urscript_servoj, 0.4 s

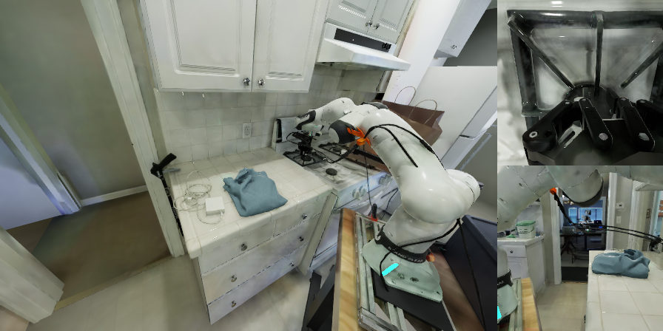R joints -32 57 -35 -67 32 115 57, 454 -608 9, -1 1 -100, 84 -54 -1, 27. Camera 317 564 527, 40 -77 -50, -87 -49 6
servoj([-0.5527, 0.9923, -0.6060, -1.1666, 0.5574, 2.0082, 0.9936])
rq_move(173)

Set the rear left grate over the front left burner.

servoj([-0.5440, 0.9766, -0.6048, -1.2000, 0.5582, 2.0316, 0.9843])
rq_move(174)
